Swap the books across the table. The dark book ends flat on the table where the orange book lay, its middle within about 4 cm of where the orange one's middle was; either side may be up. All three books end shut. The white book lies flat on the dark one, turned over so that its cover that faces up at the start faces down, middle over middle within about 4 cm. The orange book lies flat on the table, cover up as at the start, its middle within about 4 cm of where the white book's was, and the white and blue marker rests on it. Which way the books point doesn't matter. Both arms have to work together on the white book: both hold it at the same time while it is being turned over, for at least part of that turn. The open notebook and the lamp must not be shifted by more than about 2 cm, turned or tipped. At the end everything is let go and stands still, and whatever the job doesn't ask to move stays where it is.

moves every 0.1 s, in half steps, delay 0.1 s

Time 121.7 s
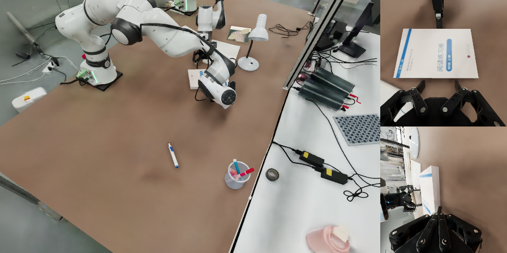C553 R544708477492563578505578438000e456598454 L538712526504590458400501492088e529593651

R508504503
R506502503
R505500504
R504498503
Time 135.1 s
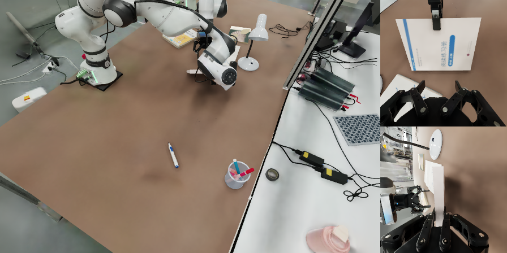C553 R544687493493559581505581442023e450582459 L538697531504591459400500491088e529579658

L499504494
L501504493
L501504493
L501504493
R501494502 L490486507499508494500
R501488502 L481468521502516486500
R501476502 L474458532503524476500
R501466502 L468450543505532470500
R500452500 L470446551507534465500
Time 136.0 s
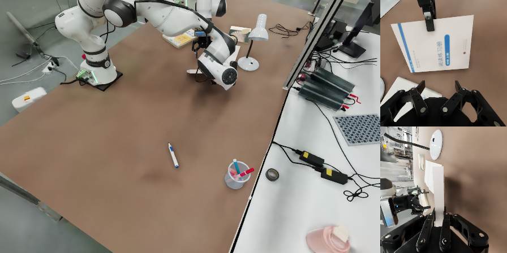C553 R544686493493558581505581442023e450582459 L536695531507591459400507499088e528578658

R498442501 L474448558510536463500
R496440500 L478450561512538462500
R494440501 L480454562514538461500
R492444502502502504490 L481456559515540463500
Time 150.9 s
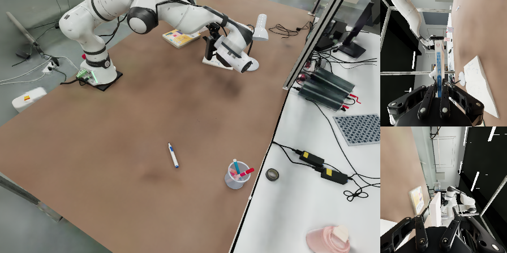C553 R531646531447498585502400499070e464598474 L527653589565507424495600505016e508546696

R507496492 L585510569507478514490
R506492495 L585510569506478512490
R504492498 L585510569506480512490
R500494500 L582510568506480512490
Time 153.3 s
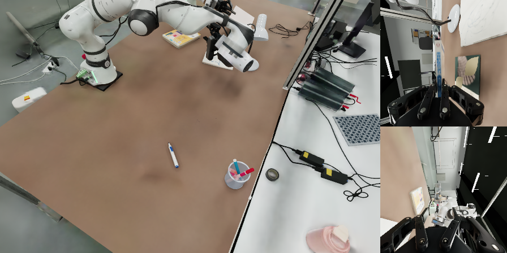C553 R532646529446499584501400500070e464599474 L596673636588533467469594511016e525543705

R503504501 L532532501503492505490
L526530498503494505490
L521530496502496504490
L518528495500496504490
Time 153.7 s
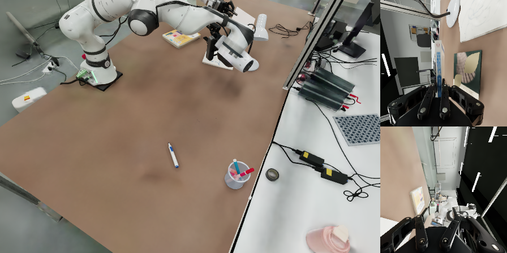C553 R532646530446499584501400500070e464599474 L600676638589535470467594511016e527544702

L518526495500496504490
L519524497502496504490
L521522496
L518518495
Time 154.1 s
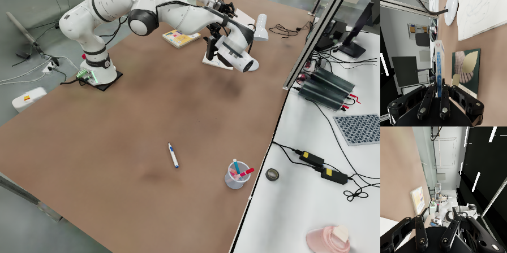C553 R532646530446499584501400500070e464599474 L601679639589536471466593512016e528545699

L515514494
L510510493
L510508493
L507506492
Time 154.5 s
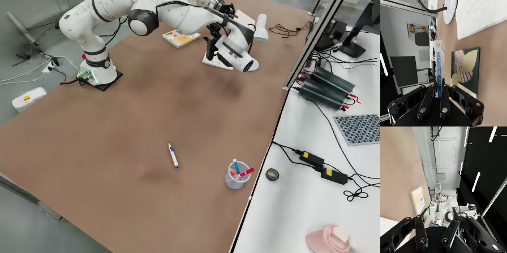C553 R532646530446499584501400500070e464599474 L602681639589536471466593512016e529546698

L507504492
L508504494
L504506495
L502506499
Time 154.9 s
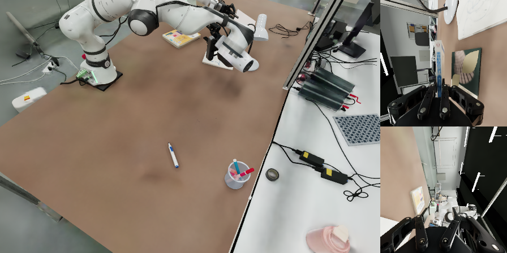C553 R532646530446499584500400500070e464599474 L603681638589536472466593511016e530546697

L500504500
hold
hold
hold
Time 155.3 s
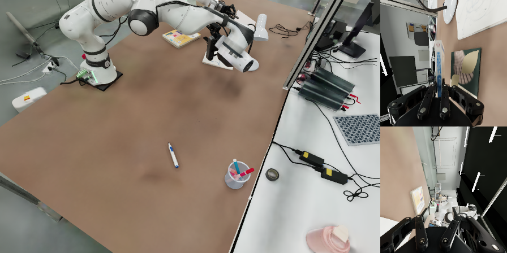C553 R532646530446499584500400500070e464599474 L603682638589537472465593512016e530547696

hold
R497506511503500485500 L498512501499498498490
R490510521508498471500 L496528502
R484514531510496463500 L496542502498498496490
R479512538510496459500 L496552500498498492490
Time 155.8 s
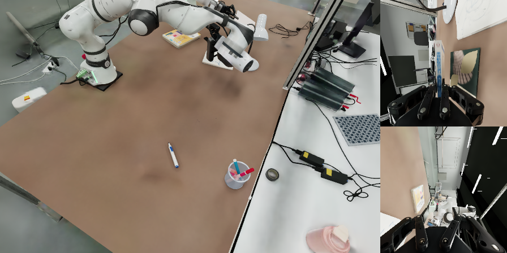C553 R533648531446501584492400496070e464599475 L603683638589537472465593511016e531547695

R476506541511494456500 L494556497498500492490
R475504540510494454500 L492558493498500492490
R475502538510494454500 L491548491502502499514
R474502536511494456500 L491534491503502505506
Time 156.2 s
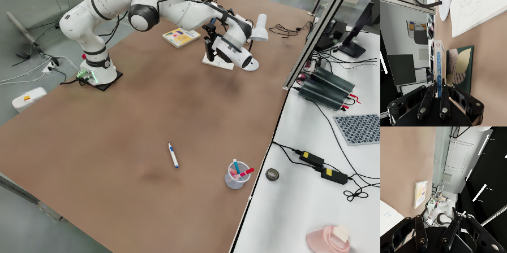C553 R531651536445507583470405489070e464595477 L603691640590536473466593510016e534552688

R474504536513492455500 L491522491505502513512
R473506534513492455500 L489518497506502520500
R474508536513490455493 L489518501507502523509
R474508536511490456493 L492514506509502522500
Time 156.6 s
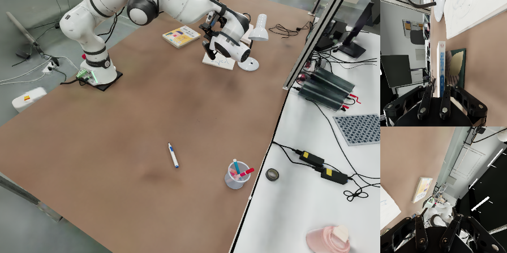C553 R529653542445514582449416480070e462590479 L602696638587541474460591511028e535554685

R475508535511490456489 L493510508509502522506
R475508535511488456500 L490508507509502522500
R475508535511488456492 L488508508510502524507
R477508534511488456500 L487510509510502524500
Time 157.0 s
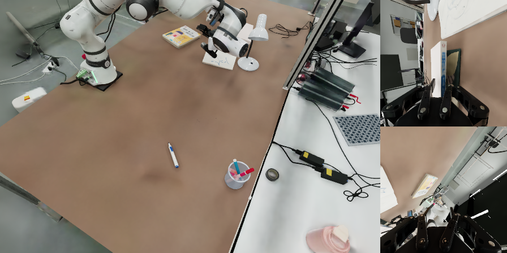C553 R527655547445520581433432471059e461586481 L601699638582552475450586514034e536552688

R477508534511486456493 L486510507510504524506
R477508534511486456500 L486510507509504522500
R479510533511484456493 L482506509509504518500
R479510533512484458495 L478504509508504516500
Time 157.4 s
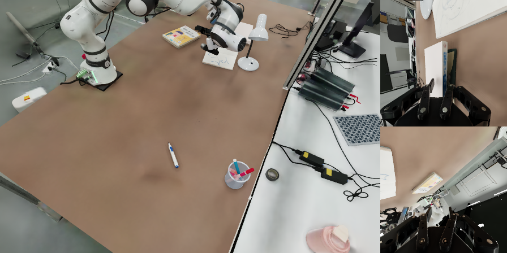C553 R525658553445527579422451462052e460583484 L600701639575562477440578517040e538551690

R481510532512484458492 L470498511506502511500
R482510534512484458500 L464494514504502507500
R483512533512482458493 L459484517
R483512533512482458500 L452478520
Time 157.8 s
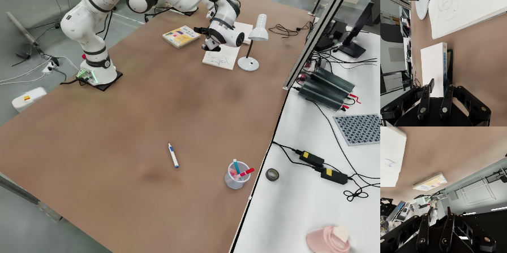C553 R523661558445532577417472452044e459581486 L598703639572566478437575519040e538551692

R483512533512480458493 L446472521
R485512532512480458500 L442466523
R484512531510480459493 L432450513499498503500
R486512530510480459500 L422438502497494506500
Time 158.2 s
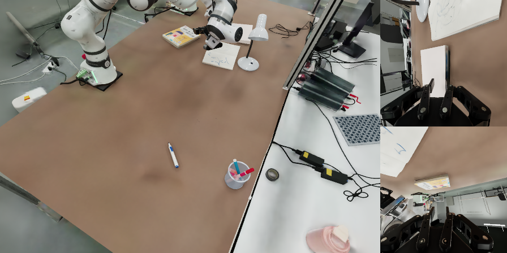C553 R522664564445538574418495443037e459580488 L594701640571567477436574518040e535549694

R486512530510478459493 L409438489492490511500
R489512531510478459500 L400440482487490514500
R489512531510476459492 L395452480484488517500
R491514531511476460500 L392464484484486517500
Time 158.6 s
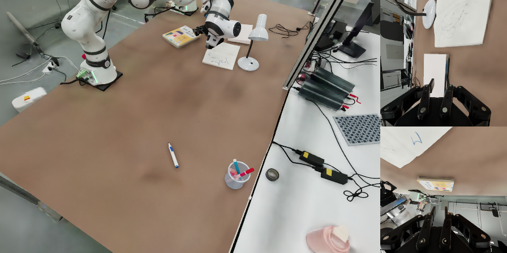C553 R521667569446545571426516434030e458579490 L584693635569569477431572511040e529545701

R491514530511476460492 L392474486485484519508
R493514531511474460500 L392480486485484519508
R493516531511474460493 L390486487483484520511
R495516530512474462500 L389488490483482520500
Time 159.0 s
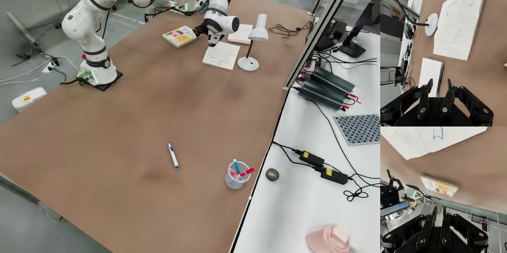C553 R521671574447551568440534428022e458578493 L570689630564573475425566500048e523542706

R495518530512474462493 L388492493483480520508
R497520529512472462500 L388492497483480520505
R500522530511472465493 L387494500484480522508
R500522531511472465500 L387496504484482522500
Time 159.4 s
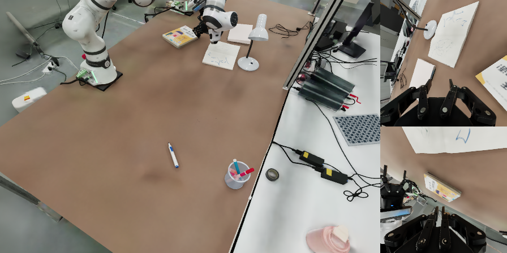C553 R520674578448557564459550423015e458578495 L556688626559576474419558487057e520542707

R503524532511472465493 L387498509484480522508
R506526533514470466500 L389498512486480521505
R506530533512470467493 L390500518486480521508
R508530532513470469500 L389500521486480521500
